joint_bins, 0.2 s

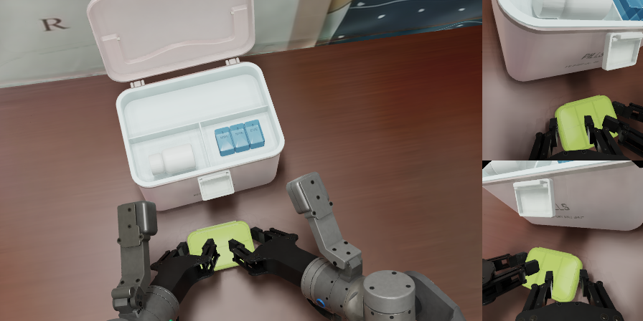R joints -15 26 -29 -104 40 25 -3, 354 -44 32, 61 54 -59, 38 -84 -39, 36. L joints 8 28 40 -110 -60 22 32, 356 30 32, 63 -40 -67, -16 -91 39, 36. Camera 116 8 897, 39 -7 -92, -18 -98 0

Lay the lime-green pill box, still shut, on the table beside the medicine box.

129 127 127 132 127 126 130 122 128 127 129 132 130 126 126 122
